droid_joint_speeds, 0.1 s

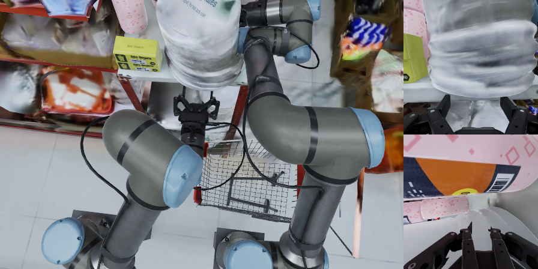R joints -86 -130 -79 -45 158 18, 731 -81 71, 6 93 -38, -3 -37 -93, 27. L joints -122 -137 -125 76 123 -3, 517 -53 -13, 100 2 -6, 2 -100 0, 88. Camera 88 -114 893, 28 3 -96, 12 -99 0

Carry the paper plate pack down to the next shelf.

[0.01, 0.05, -0.10, 0.07, 0.00, 0.02, 0.70, 0.00, 0.00, 0.00, 0.00, 0.00, 0.00, 0.00]
